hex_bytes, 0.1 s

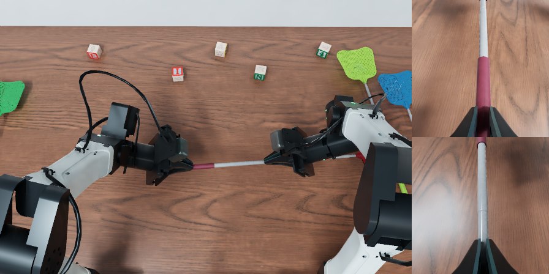R 135 789 289, -83 55 -5, -7 -2 100, 7. L -57 787 277, 85 53 -1, 6 -11 -99, 12. Camera 893, -2 91 41, 100 2 0

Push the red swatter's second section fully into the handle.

82A7FA819813837804FB882880281D7F883C820EAE
